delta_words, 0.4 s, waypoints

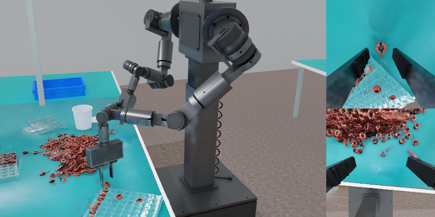R -248 741 1854, -37 92 -12, -33 0 95, 96. L -263 853 1414, 0 100 1, 81 0 59, 43. Base. Camera 901, 0 34 94, 100 0 0

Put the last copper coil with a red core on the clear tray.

R right 0 tipaway 0 open 1 L down 29 cw 1 close 1 B500500500
